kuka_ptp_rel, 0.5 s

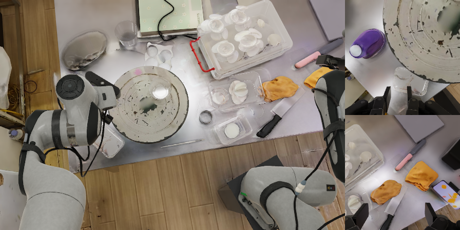R joints -31 -49 -21 -153 -18 124 4, 234 -624 351, 24 -24 -94, -71 -71 0, 89. L joints -10 1 -13 -129 3 132 34, 491 99 197, 4 0 -100, -86 -51 -3, 30. Camera 143 -4 1302, 20 -11 -97, -47 -88 0

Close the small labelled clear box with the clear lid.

R: GRIP(89.6)
L: PTP_REL {A1 2.04, A2 4.69, A3 2.50, A4 0.14, A5 1.42, A6 3.80, A7 8.36}
L: GRIP(30.1)
